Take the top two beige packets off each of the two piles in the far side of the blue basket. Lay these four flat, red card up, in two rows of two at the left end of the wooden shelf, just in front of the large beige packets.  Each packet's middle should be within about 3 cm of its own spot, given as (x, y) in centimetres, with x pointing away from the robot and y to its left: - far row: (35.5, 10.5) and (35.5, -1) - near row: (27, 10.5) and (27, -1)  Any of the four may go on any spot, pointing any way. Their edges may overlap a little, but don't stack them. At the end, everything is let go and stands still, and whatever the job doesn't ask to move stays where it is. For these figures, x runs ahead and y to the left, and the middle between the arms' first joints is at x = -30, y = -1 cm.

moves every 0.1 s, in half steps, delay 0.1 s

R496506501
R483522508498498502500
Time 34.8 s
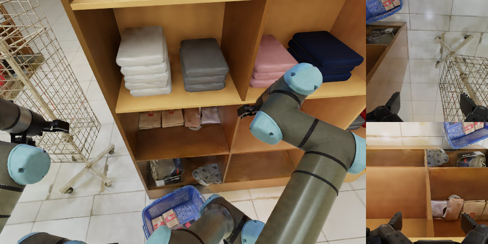C548 R564642381495588547400498491088 L381640363493588546401499487088

R464548515494496503500
R441576522489492505500
R416600523485492506500
R394620520483490506500
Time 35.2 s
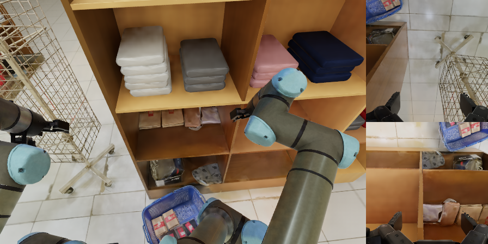C548 R555654384491590542401496488088 L381640363493588546401499487088

R374636508481490504500
R358648491482488500500
R347654470482488498500
R344656447484488496500
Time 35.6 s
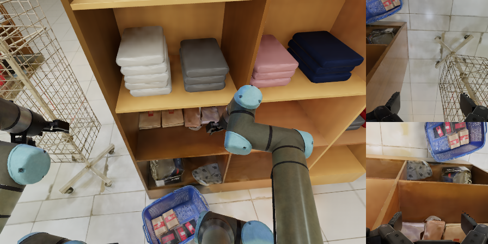C548 R534676384487594532402493482088 L381640363493588546401499487088

R349652424485488494500
R361644405487488492500
R379634393489488490500
R400620388493490491500
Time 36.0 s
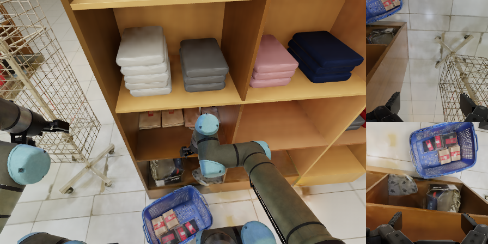C548 R507703371489597522403495475088 L381640363493588546401499487088

R422602391495492491500
R444580404497494494500
R464560425499494494500
R480536453
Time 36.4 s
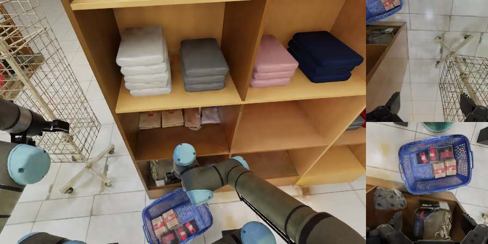C548 R492721350493598519405499470088 L381640363493588546401499487088

R493516479
R499504496
hold
hold
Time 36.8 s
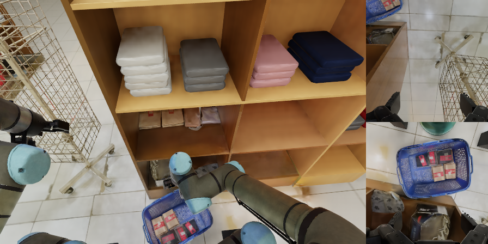C548 R491723348494598519405500469088 L381640363493588546401499487088

hold
R498504502
R491510507
R482522516498498500500
R470536526496496499500
R461552533496496499500
R453568536496496499500
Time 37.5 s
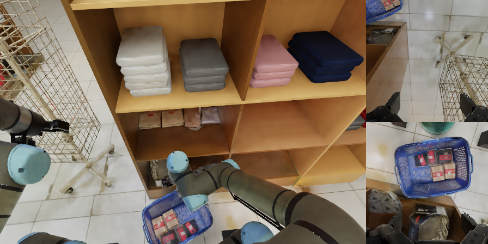C548 R487729352494598517405500468088 L381640363493588546401499487088

R447584537496496499500
R443600535494494497500
R442616529492494497500
R443630521492492497500
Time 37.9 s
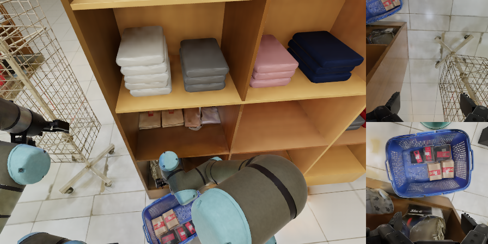C548 R477747358495599514406500465088 L381640363493588546401499487088

R446644511494494497500
R452654500494492497500
R461660489494494497500
R471660478494494497500
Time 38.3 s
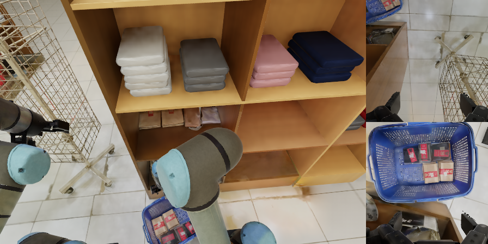C548 R468774359496599510408500460088 L381640363493588546401499487088

R478656467494494499500
R485648460494494497500
R494636457494494497500
R500618458496496497500
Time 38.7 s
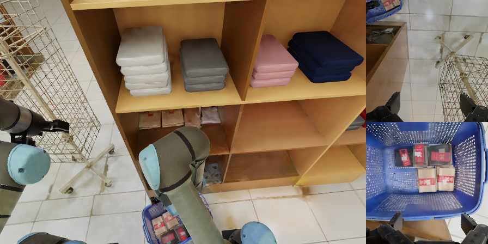C548 R465801352497600507410500457088 L381640363493588546401499487088

R505598462496496499500
R504572468
R503544480
R501520490
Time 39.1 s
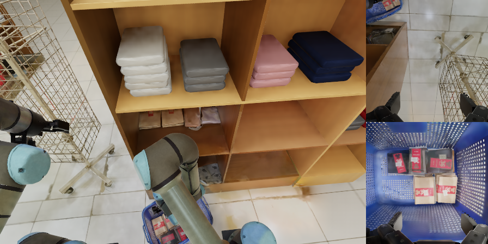C548 R466815347497600505410500456088 L381640363493588546401499487088

R500506498
hold
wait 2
R497516504
R492556517
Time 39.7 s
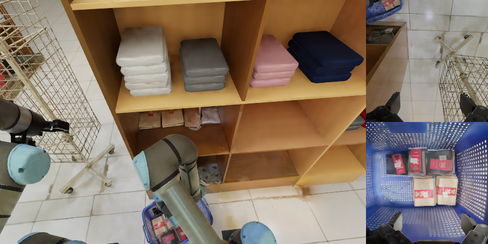C548 R466816346497600505410500456088 L381640363493588546401499487088

R486612530500498500500
R489664537
R498696530500496500500
R510708515500496500500
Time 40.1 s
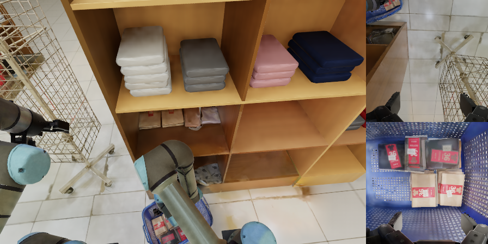C548 R464838352497600505411500455088 L381640363493588546401499487088

R520698501500494500500
R526666489
R520608488
R511548493
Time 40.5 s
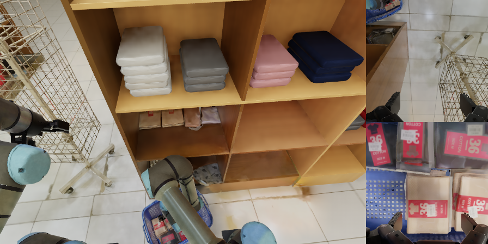C548 R468873351497600505412500452088 L381640363493588546401499487088

R502510498
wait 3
R502512500
R502524500500502498500
R502522500
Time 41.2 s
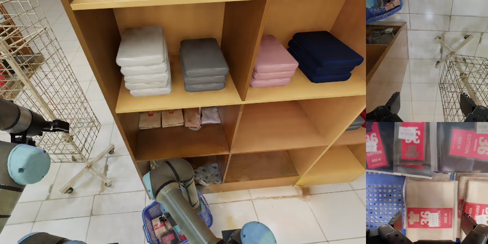C548 R468876351497600505412500452088 L381640363493588546401499487088

R502516500
R502514500
R502516500
R502512500
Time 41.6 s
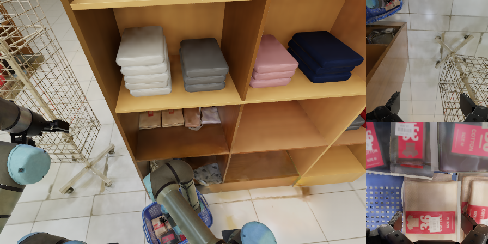C548 R468879351498600505412500453088 L381640363493588546401499487088

R502508500
R502506500
R502504500498500500460
R502502500500500500460
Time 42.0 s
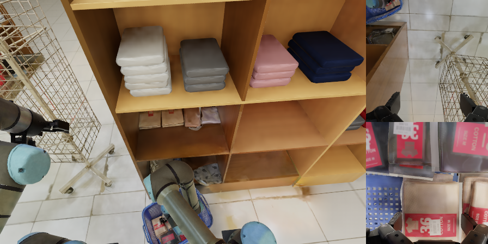C548 R468880351498600505412500453087 L381640363493588546401499487088

R500500502500500500460
R500500502500500500460
R500500500500500500460
R500500502500500500460
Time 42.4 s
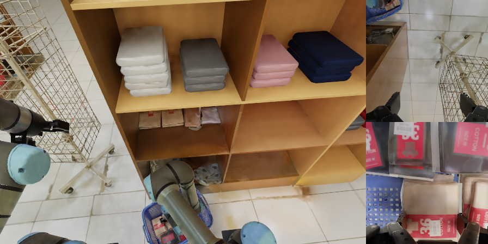C548 R468880351498600504412500453073 L381640363493588546401499487088

hold
hold
hold
hold
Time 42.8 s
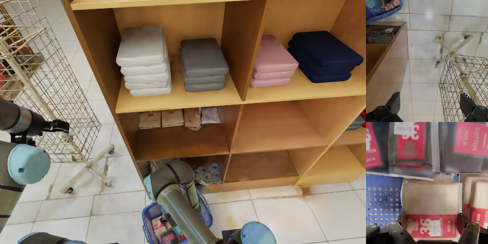C548 R468880351498600505412500453073 L381640363493588546401499487088

R500474502
R498450502
R497410504500498500490
R497392504500496500490
R498374502500492500490
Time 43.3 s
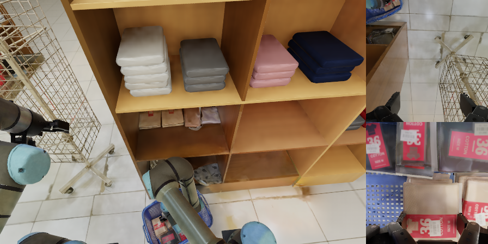C548 R468870351498600504412500453073 L381640363493588546401499487088

R498374502500492502490
R498372502500492502490
R498372502500492502490
R498372500500492500490
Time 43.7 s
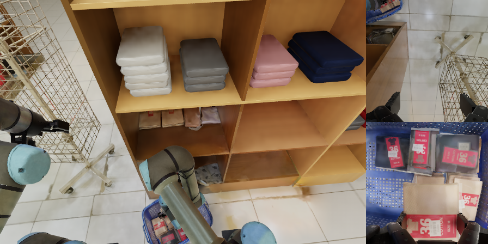C548 R468844352497600504415500448073 L381640363493588546401499487088

R500372500500492500490
R498372502502490498490
R496372503502486498490
R493372509503482496490
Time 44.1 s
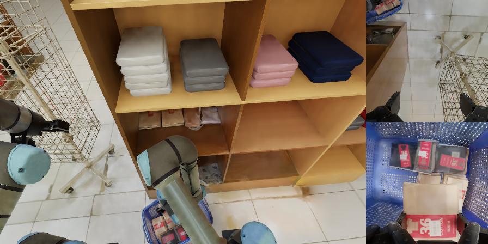C548 R468821352498600505418501442073 L381640363493588546401499487088

R490374511503478496490
R486374516505472495490
R483376520507468495490
R480380526509462493490
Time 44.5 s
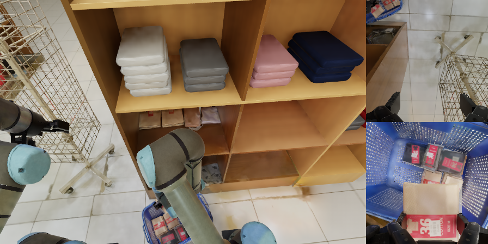C548 R466799355500600507429505430073 L381640363493588546401499487088

R478386527511460491490
R476392527511458491490
R476394531513460492490
R476396531513460494490
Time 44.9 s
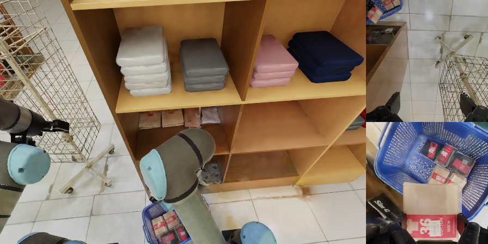C548 R462781359503599513446512416073 L381640363493588546401499487088

R476396531513458494490
R476398531513458496490
R474398531515458496490
R474398531514460498490
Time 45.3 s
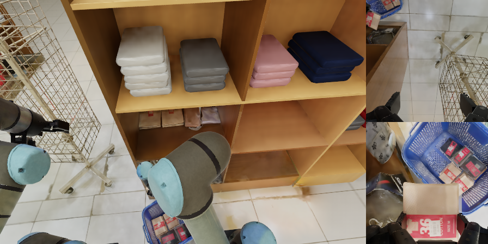C548 R458760366501597523473522406073 L381640363493588546401499487088

R474396531514458498490
R476398529514460500490
R478402529514462500490
R483424522510472499490
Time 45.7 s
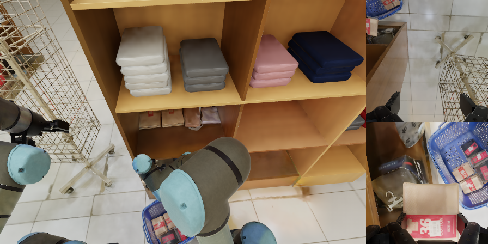C548 R454744370496595530495530405073 L381640363493588546401499487088

R485444518508478501490
R491474507504488501490
R496488503
hold
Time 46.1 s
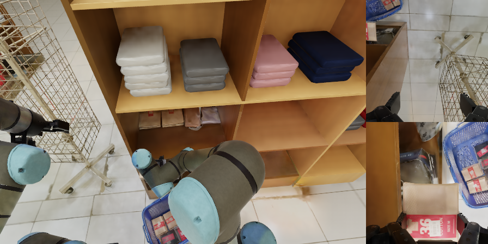C548 R452735373492594534507534406073 L381640363493588546401499487088

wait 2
R494498515
R479498554498500500490
R462500608
R451504657494500499490
